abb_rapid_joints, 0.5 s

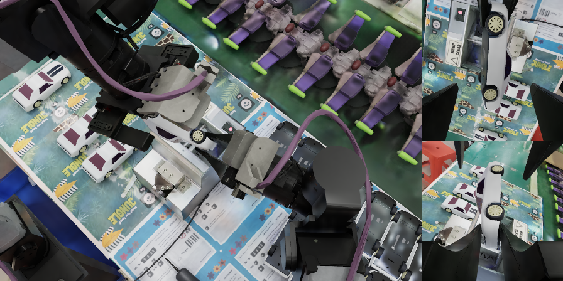R joints 41 116 84 30 -63 -22, 309 153 232, -25 97 -2, 91 24 34, 22. L joints -9 87 102 -85 23 63, 285 226 267, 24 -44 -86, -95 -27 -13, 87. Camera 150 -3 758, 29 27 -92, 68 -74 0
T_ROB_R: MoveAbsJ [41.2,116.2,83.7,30.4,-63.2,-22.2], vmax, fine, tool0;
T_ROB_R: g_MoveTo 22.0;
T_ROB_L: MoveAbsJ [-9.2,87.2,102.0,-85.2,23.5,62.9], vmax, fine, tool0;
T_ROB_L: g_MoveTo 86.5;

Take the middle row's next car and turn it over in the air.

T_ROB_R: MoveAbsJ [38.6,124.9,93.1,28.6,-66.6,55.0], vmax, fine, tool0;
T_ROB_R: g_MoveTo 4.0;
T_ROB_L: MoveAbsJ [-9.1,86.1,100.9,-85.3,24.0,63.3], vmax, fine, tool0;
T_ROB_L: g_MoveTo 87.0;
